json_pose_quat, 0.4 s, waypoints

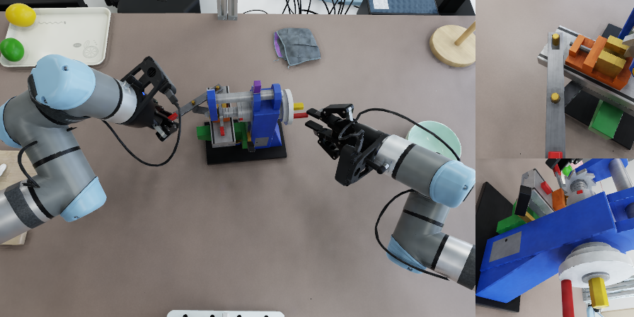R 538 -198 145, 65 64 -41, 50 4 87, 31. L 543 132 120, 25 -35 -90, -82 -57 0, 32. Camera 211 -16 774, 34 -2 -94, 0 -100 1
{"right": {"position": [0.538, -0.198, 0.145], "rotation": [0.126, 0.443, 0.711, 0.530], "gripper": 0.031}, "left": {"position": [0.543, 0.132, 0.120], "rotation": [0.101, 0.865, -0.450, 0.195], "gripper": 0.032}}

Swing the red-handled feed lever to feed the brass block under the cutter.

{"right": {"position": [0.517, -0.217, 0.159], "gripper": 0.030}, "left": {"position": [0.543, 0.132, 0.121], "rotation": [0.101, 0.866, -0.450, 0.195]}}
